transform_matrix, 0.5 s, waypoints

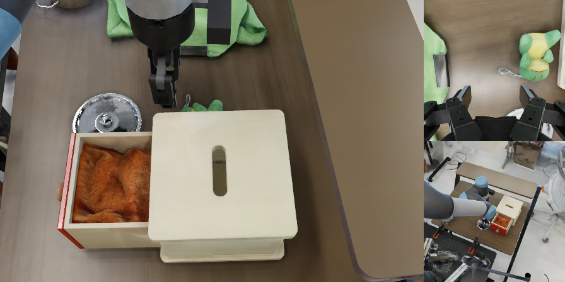R 596 -59 39, -1 -1 -100, -11 -99 1, 63. Camera 628 -414 541, 3 45 -89, 100 -7 0
matrix: 0.994 -0.107 -0.013 0.596 -0.107 -0.994 -0.012 -0.059 -0.011 0.013 -1.000 0.039; gripper: 0.063

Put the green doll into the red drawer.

matrix: 0.994 -0.097 -0.049 0.637 -0.109 -0.908 -0.404 -0.099 -0.006 0.407 -0.913 0.055
